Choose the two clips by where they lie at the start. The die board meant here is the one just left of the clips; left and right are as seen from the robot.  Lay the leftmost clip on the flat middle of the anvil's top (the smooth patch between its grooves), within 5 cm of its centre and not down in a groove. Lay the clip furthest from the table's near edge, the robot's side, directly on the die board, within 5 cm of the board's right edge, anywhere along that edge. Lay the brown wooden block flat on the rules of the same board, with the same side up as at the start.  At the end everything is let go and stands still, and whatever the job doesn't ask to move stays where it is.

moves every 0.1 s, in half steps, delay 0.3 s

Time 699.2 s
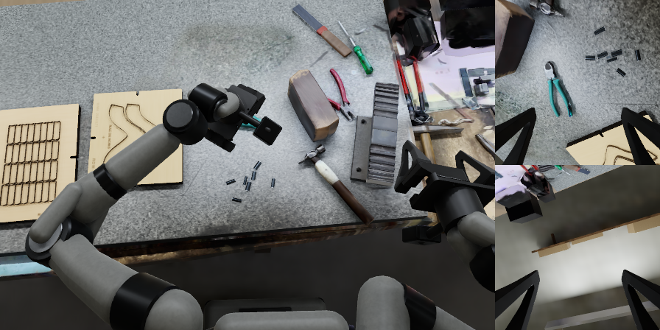C568 R569657322495536593404472506089e613703240 L495722361519598508446517418089e421680291

L498524480496500514500e511484504
L498520483497500512500e510486506
L496514486498500511500e509488505
L499508490498500508500e507492504
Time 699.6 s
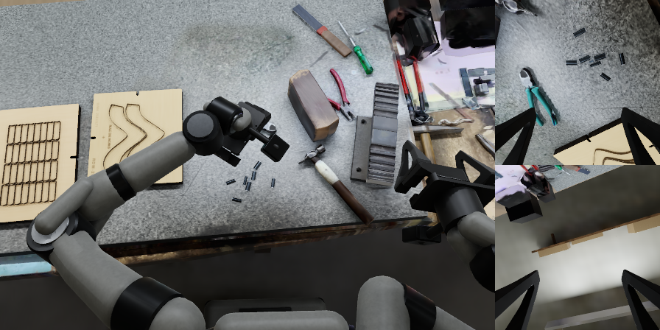C568 R569657322495536593404472506089e613703240 L495731354506600502444505418089e424675292

L500504496e505496503
Le503498502
hold
hold
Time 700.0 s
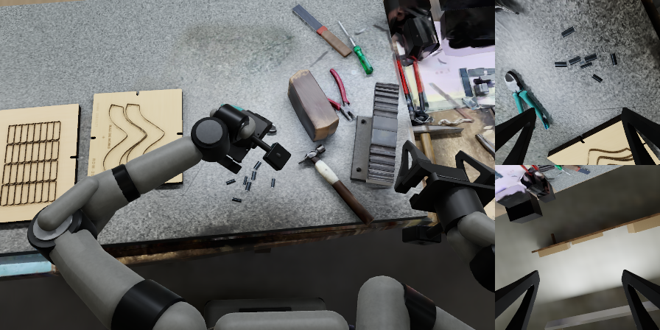C568 R569657322495536593404472506089e613703240 L494733352501600500443501418089e425673292

hold
hold
L509526512500498500460
L518552524499498502460
L521550519500498500464e528508523
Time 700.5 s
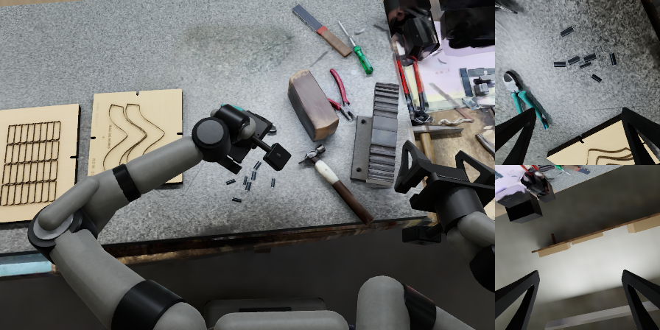C568 R569657322495536593404472506089e613703240 L494733352501600500443500418089e426674293

L522550513500500500485e526504520
L518542520
L517540522503498499500
L515528506
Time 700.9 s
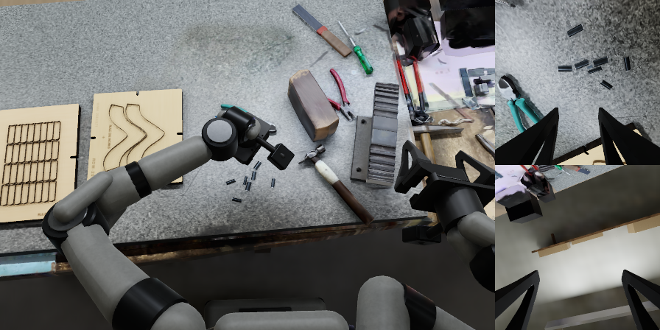C568 R569657322495536593404472506089e613703240 L496742355499600499445499417040e429677296

L509528501e512500507
L504526505e510496506
L504524505
L507516504
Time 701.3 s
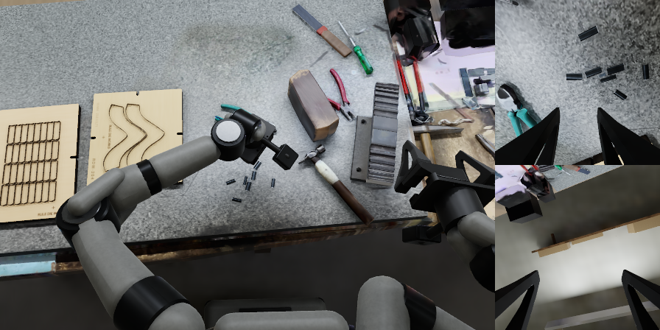C568 R569657322495536593404472506089e613703240 L498749358499600500446500416039e433679299

L507516500
L505518499
L505518499
L504518500
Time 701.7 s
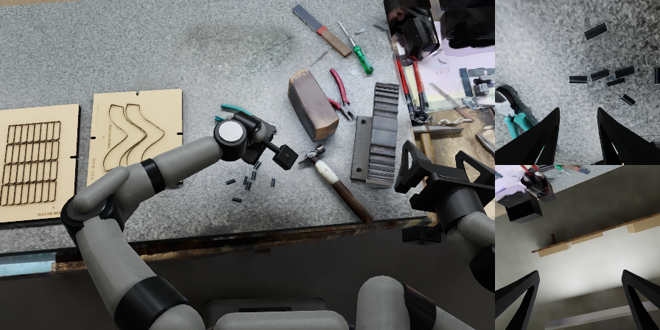C568 R569657322495536593404472506089e613703240 L499752359499600501447500415039e434679300

L505518499
L505512499
L505506499e503494502
Le503492502
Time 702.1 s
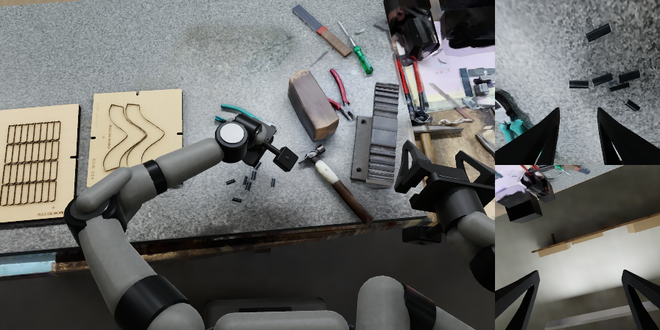C568 R569657322495536593404472506089e613703240 L499756360499600501447500415039e435680300

hold
L504494500
L504498500
hold
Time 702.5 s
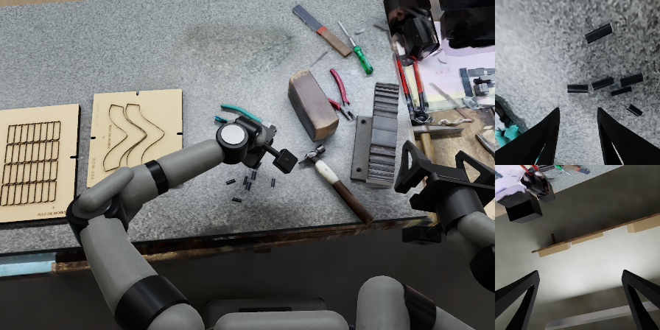C568 R569657322495536593404472506089e613703240 L499757359498600500447500415039e435680300

hold
hold
hold
L503504499
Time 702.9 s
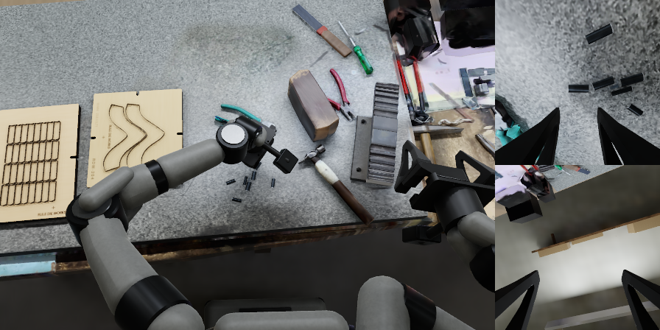C568 R569657322495536593404472506089e613703240 L499757359499600501446500416039e436680300

L504510498
L503510499
L500514500498498499500
L499518497
L501514498
L501510498
L498512499
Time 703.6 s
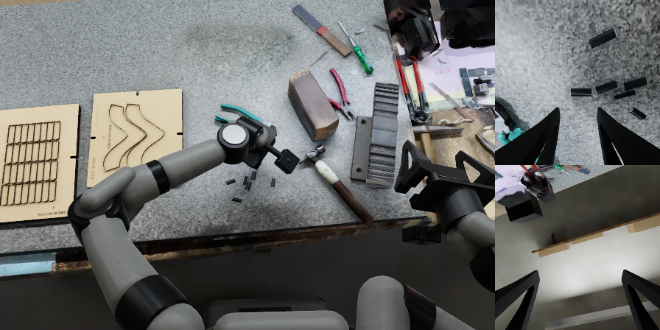C568 R569657322495536593404472506089e613703240 L500759359500600500446500416039e436681301

L496516500
L496518500
L498516499
L498514499
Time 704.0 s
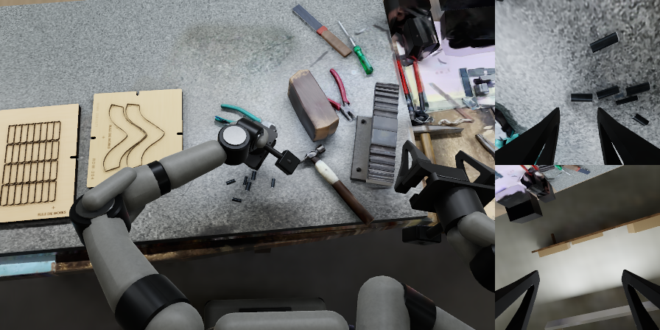C568 R569657322495536593404472506089e613703240 L501760359500600500446500416039e436682301

L498514499
L497516498
L497516498
L498516499
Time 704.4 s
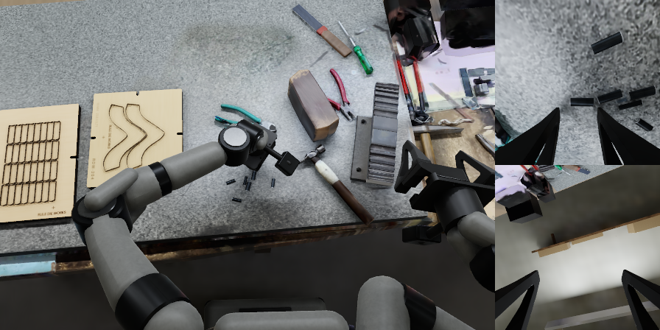C568 R569657322495536593404472506089e613703240 L501762359500600500446500416039e437683301

L500500500
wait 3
L505502496
L511502493
L510502492
L510502492
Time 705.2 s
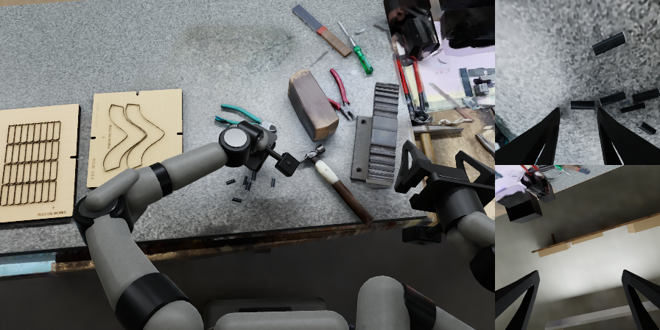C568 R569657322495536593404472506089e613703240 L501763359500600500446500416039e437684301

L511502490
L513502489
L510506492
L505508496
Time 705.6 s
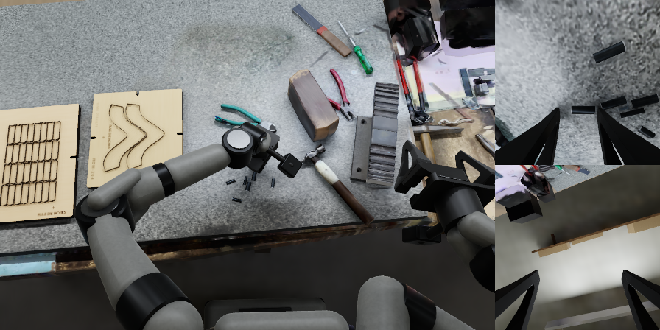C568 R569657322495536593404472506089e613703240 L502763358500600500446500416039e438684301

L500508496500500500461
L501506494498500499461
L500506496500500500475
L498506496500500500479
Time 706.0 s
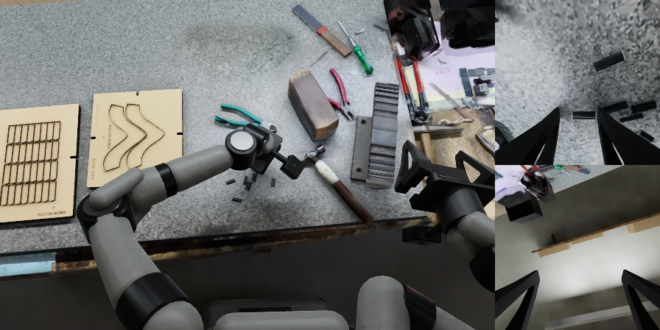C568 R569657322495536593404472506089e613703240 L504763358500600501446501416026e438684302

L499506497500500500479
L499506497500500500479
L499506497
L498506496
L498506496
L499506497
L499506497
L498506496
L498506496
L498506496
L498474496
L495444497
L462422501500506500490
L426418508502512501490
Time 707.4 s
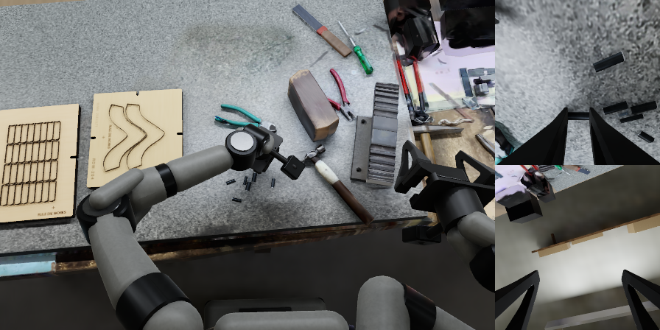C568 R569657322495536593404472506089e613703240 L504763357501600501446501416022e437683301

L405446507501512503490
L409474505501510503490
L421486500499510502490
L423488501500510500490
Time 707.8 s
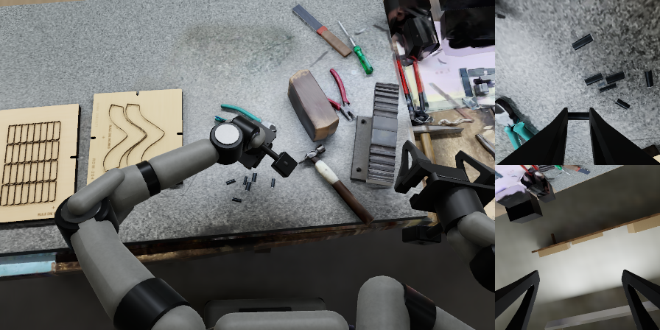C568 R569657322495536593404472506089e613703240 L497751356501600500440501420022e432677297

L422490503502510501490
L420494502502508501490
L419496504502508501490
L418494505502508501490
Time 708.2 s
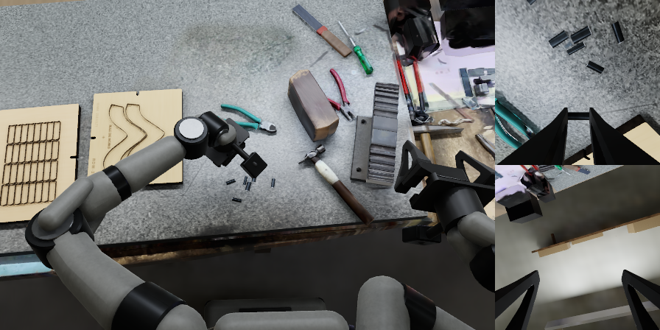C568 R569657322495536593404472506089e613703240 L482749356500600499433500426022e424672290

L418494505502510501490
L418500505502510501490
L424506504501508503490
L433508503501506503490
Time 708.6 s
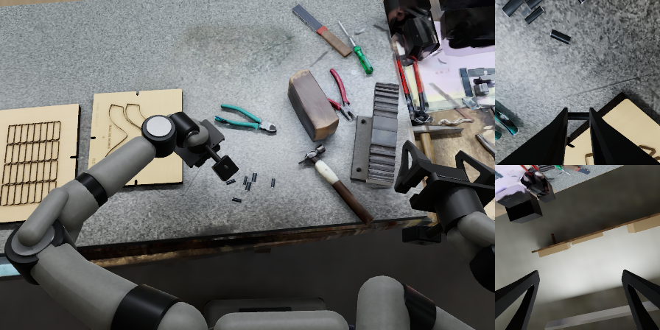C568 R569657322495536593404472506089e613703240 L466749355501600499426500432022e419669284

L450504503502506501490
L467510504
L477516503
L486520504500502500490
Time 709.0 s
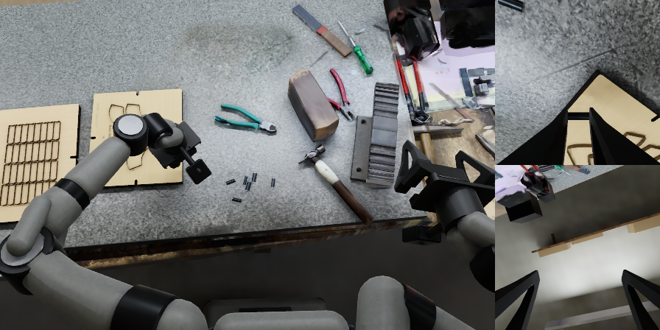C568 R569657322495536593404472506089e613703240 L455751355500600499423499436022e417669281

L488514505
L488510505
L497506505
L494508506
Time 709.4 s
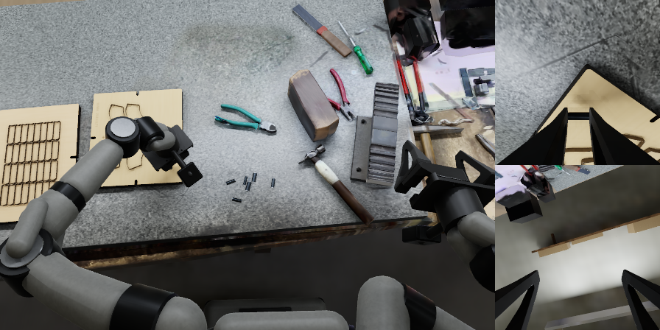C568 R569657322495536593404472506089e613703240 L451754355500600499422499437022e416670281

L493508505502502501490
L493506505
L496500507
L497496505
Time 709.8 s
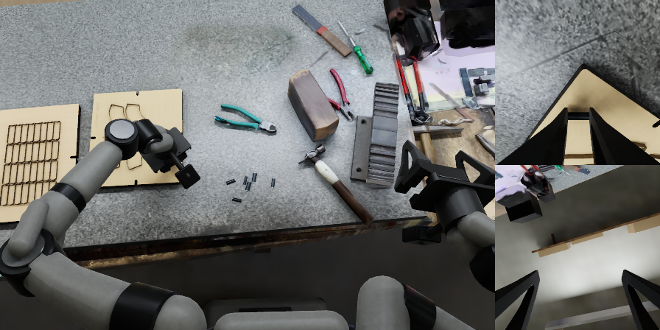C568 R569657322495536593404472506089e613703240 L449758355500600499422499437022e416672281

L497496505
L500496504
L497496505
L498496503
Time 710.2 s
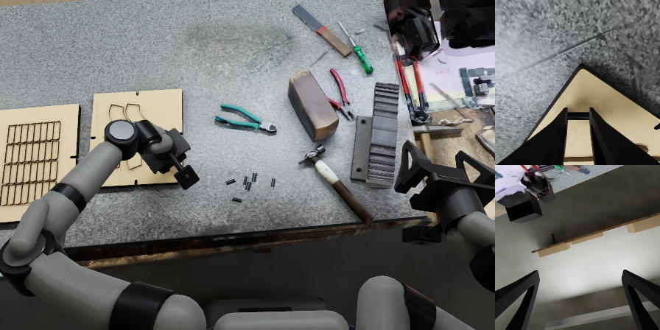C568 R569657322495536593404472506089e613703240 L449758355500600499422499438022e416672281

L498496503
L501498503
L499498502
L499498502
hold
L499498502500500500521
L500500500500500500521
L500500500500500500518
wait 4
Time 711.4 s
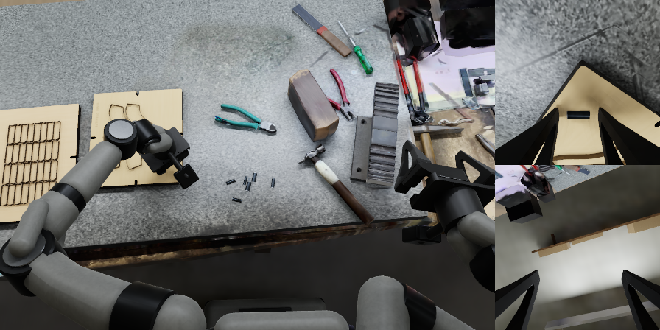C568 R569657322495536593404472506089e613703240 L449758355499600499422499438041e416672281

L511472497500504500500
L519444495500506500500
L545444490500514500500
L557466485502518501500
L559484481500516500500
L564496477498516499500
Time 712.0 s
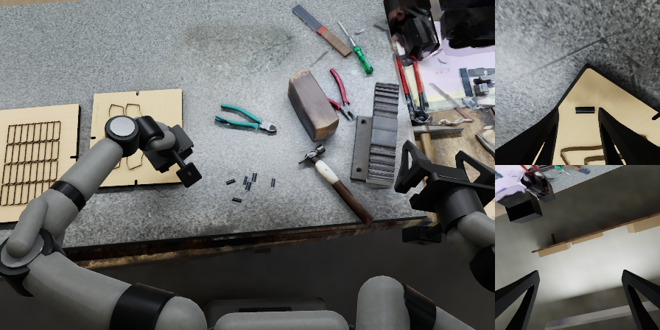C568 R569657322495536593404472506089e613703240 L452752355500600500420500440041e416670281

L568500479497516501500
L566500483500516500500
L567506484500518500500
L561510482499516502500
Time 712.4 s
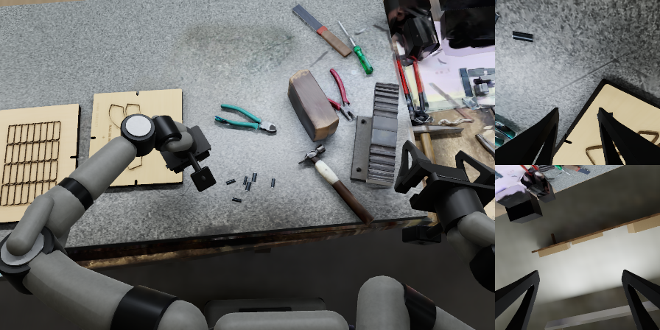C568 R569657322495536593404472506089e613703240 L464748352501600500413501450041e417669282

L558510483499514502500
L542508487500510500500
L523516493502506501500
L516524493499504502500
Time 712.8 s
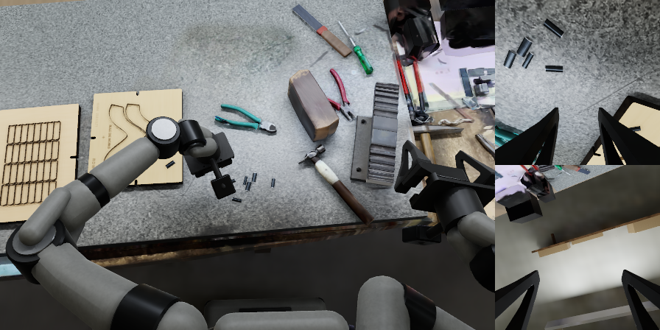C568 R569657322495536593404472506089e613703240 L478749348501600500408501462041e420671286

L517528491
L518524492498504499500
L509520496
L507516495
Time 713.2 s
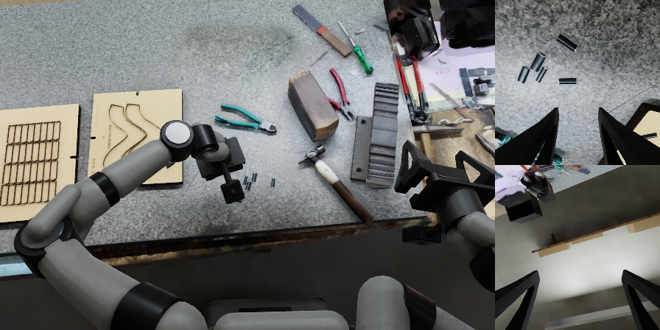C568 R569657322495536593404472506089e613703240 L483752347500600500406500466041e422672288

L507516495500502500500
L509518496
L510518494
L507514495
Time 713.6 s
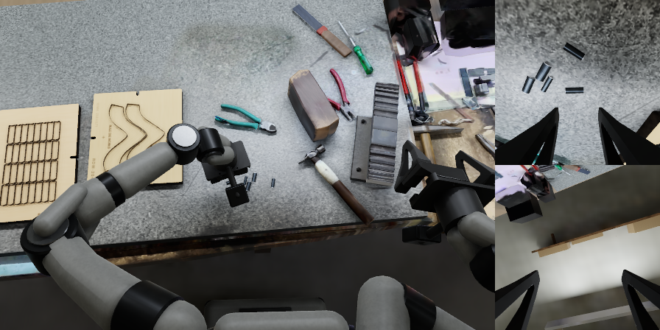C568 R569657322495536593404472506089e613703240 L484754347500600501405501467041e422674289

L501508498
L498504499
L498504499
L498504499
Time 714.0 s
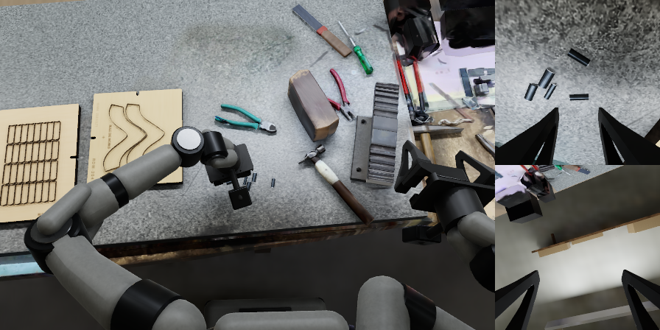C568 R569657322495536593404472506089e613703240 L486756347501600501405501468041e423675290

L498504499
L498504499
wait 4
L499512497499498502500
L500520496499494502500
L501518494
L504514498
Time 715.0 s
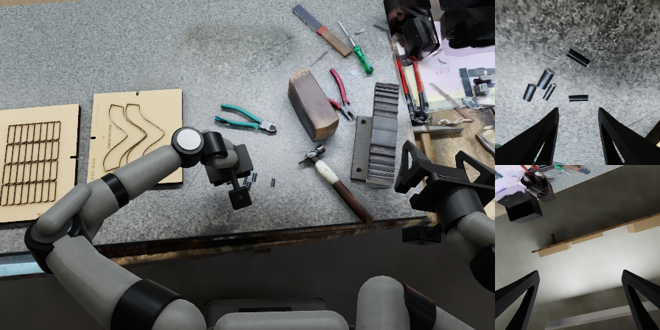C568 R569657322495536593404472506089e613703240 L485757347500600501406500467041e423676290

L504510500501498498500
L503514499
L500512496
L501512498
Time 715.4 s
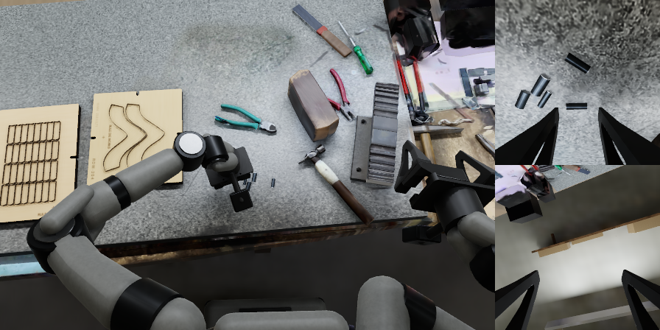C568 R569657322495536593404472506089e613703240 L485760346500600500406500465041e423677290

L503514499
L502510501
L501508498500500500460
L501508498500500500460
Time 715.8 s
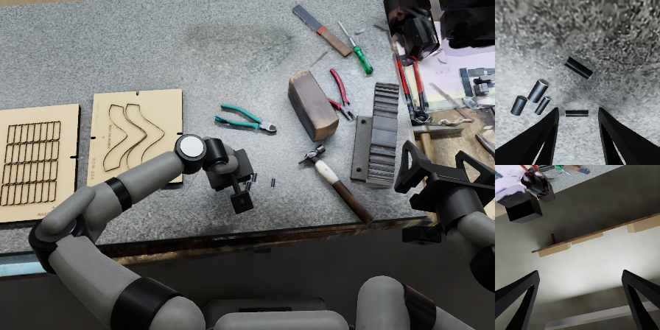C568 R569657322495536593404472506089e613703240 L485763346500600500407500464041e423678290

L498508496499498502473
L498508496497500501479
L499508495497500501479
L499508495497500501479
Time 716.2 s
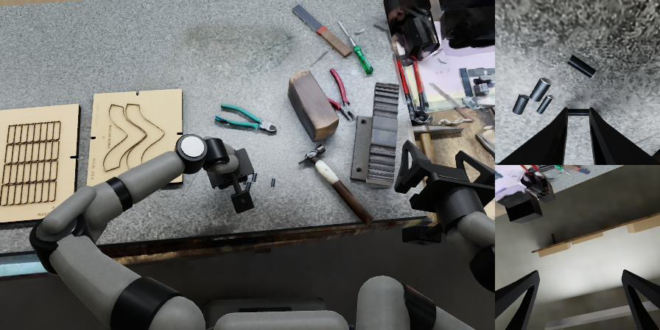C568 R569657322495536593404472506089e613703240 L486763346500600501407501464022e423679290

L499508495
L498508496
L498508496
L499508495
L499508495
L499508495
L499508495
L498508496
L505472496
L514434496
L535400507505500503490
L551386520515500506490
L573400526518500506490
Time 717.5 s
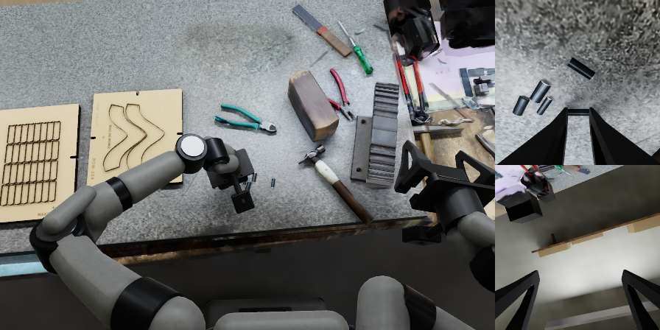C568 R569657322495536593404472506089e613703240 L487761345500600499407500464022e424677291

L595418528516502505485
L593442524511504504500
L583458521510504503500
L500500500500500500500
